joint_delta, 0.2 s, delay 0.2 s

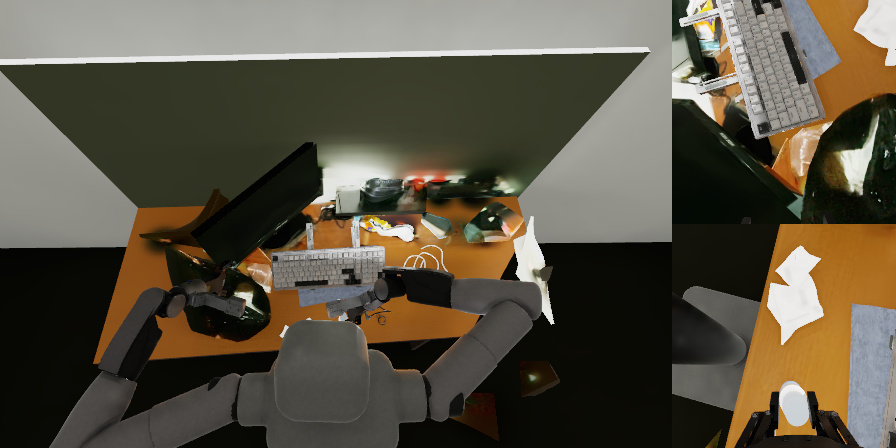R joints 99 52 -125 -125 49 27 31, 239 -40 104, -12 47 -87, 97 26 0, 26. L joints -77 112 83 -130 -7 -6 -48, 341 318 233, 52 -31 -80, -77 24 -59, 70. Camera -8 0 1258, 46 -1 -89, -1 -100 1

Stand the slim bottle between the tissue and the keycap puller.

R492496496506494495495489 L500500500500500500500501
